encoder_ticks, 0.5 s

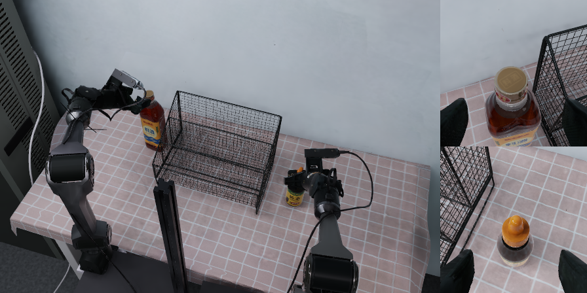R joints 5 70 -46 15 29 -22, 328 -223 197, 63 21 -75, 31 -95 0, 67. L joints 22 87 -70 -59 48 75, 422 325 280, 77 -31 -56, -39 -92 -2, 71. Camera -447 -192 1223, 61 18 -77, 28 -96 0
2099,2843,1521,2224,2376,1798,67,2299,3040,1254,1381,2589,2905,71

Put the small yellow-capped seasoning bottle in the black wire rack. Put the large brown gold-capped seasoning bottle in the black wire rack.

2102,2860,1501,2218,2387,1803,65,2300,3053,1238,1381,2591,2905,70
